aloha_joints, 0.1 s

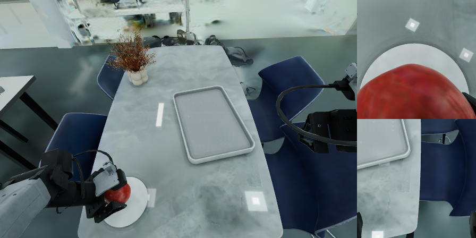R joints -12 76 98 -84 -6 -11, 274 -270 319, 48 1 -88, 1 -100 -1, 98. L joints 24 76 41 -52 34 82, 222 226 80, 26 -49 -83, -87 -50 2, 81. Camera 71 7 616, 64 7 -77, 4 -100 -5
[0.414, 1.325, 0.711, -0.907, 0.588, 1.440, 0.82, -0.207, 1.331, 1.713, -1.464, -0.108, -0.191, 1.00]

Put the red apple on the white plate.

[0.424, 1.349, 0.655, -0.837, 0.598, 1.472, 0.76, -0.207, 1.331, 1.713, -1.464, -0.108, -0.191, 1.00]
